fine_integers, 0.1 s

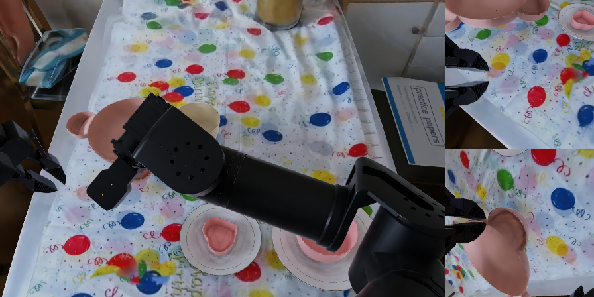R 509 -95 106, 56 2 -83, 51 78 36, 4. L 458 114 70, 11 -38 -92, -55 75 -38, 16. Camera 16 -203 699, 64 0 -77, 0 -100 0
50947,-9455,10560,8518,24278,2831,441,45779,11448,6951,9165,-29233,6375,1640

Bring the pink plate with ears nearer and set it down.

50092,-8395,10018,8416,24297,2865,0,45791,11449,6968,9187,-29216,6377,1718
